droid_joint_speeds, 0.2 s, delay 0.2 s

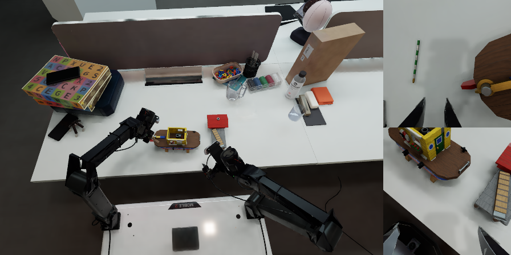R joints 41 45 27 -24 5 3, 209 -140 121, 59 44 -68, 59 -81 -1, 87. L joints -28 99 74 -44 -18 9, 368 169 100, 41 12 -90, -47 -82 -32, 20. Camera -124 -36 981, 50 -3 -87, -7 -100 -1

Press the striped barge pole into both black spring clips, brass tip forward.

[0.00, 0.00, 0.00, 0.00, 0.00, 0.00, 0.00, 0.58, 1.24, 1.65, -0.99, 0.56, 0.65, 0.79]
